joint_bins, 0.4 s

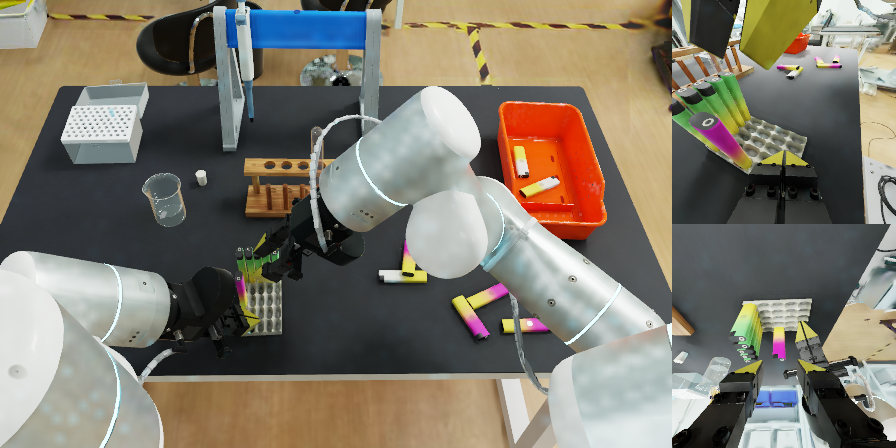R joints -39 74 -28 113 -111 19 -134, 595 116 117, 3 65 -76, -100 3 -1, 42. L joints 80 76 68 117 61 96 -11, 550 138 20, 31 -64 -71, -90 -43 -1, 0. Camera 66 24 859, 63 -2 -78, -2 -100 1

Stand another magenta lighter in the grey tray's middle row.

115 132 123 127 149 130 150 126 128 128 128 128 128 128 128 0
